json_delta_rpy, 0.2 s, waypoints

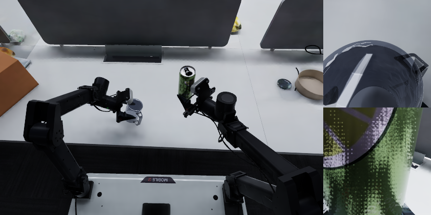R 327 -110 237, 69 71 -15, 71 -70 -1, 58. L 342 124 81, 10 -76 -64, -99 -15 3, 74. Camera -139 -45 833, 55 4 -83, 3 -100 -3

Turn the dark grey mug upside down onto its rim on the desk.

{"right": {"position": {"x": -0.2, "y": 0.0, "z": -0.2}, "rotation": {"roll": 0.0, "pitch": 0.0, "yaw": -0.1}, "grip": 0.53}, "left": {"position": {"x": 4.3, "y": -6.7, "z": -2.4}, "rotation": {"roll": -12.1, "pitch": -2.4, "yaw": -0.8}, "grip": 0.71}}
